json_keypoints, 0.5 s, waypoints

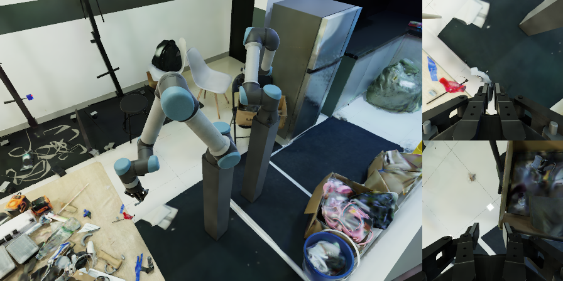R 534 -646 52, 19 11 -98, -74 -63 -21, 35. L 136 720 140, -4 -7 -100, -77 -64 8, 8. Camera -627 962 1265, 50 -51 -70, -72 -69 0
{"right": {"points": [511.2, -658.8, 168.9, 553.9, -628.7, 57.5, 513.3, -663.3, 45.9]}, "left": {"points": [140.7, 729.2, 259.9, 125.2, 711.4, 141.5, 146.5, 729.1, 139.3]}}

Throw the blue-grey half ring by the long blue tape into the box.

{"right": {"points": [505.6, -539.0, 205.0, 553.7, -486.6, 104.5, 517.9, -522.4, 83.6]}, "left": {"points": [304.8, 682.0, 277.5, 285.2, 659.2, 160.9, 303.2, 667.3, 158.0]}}
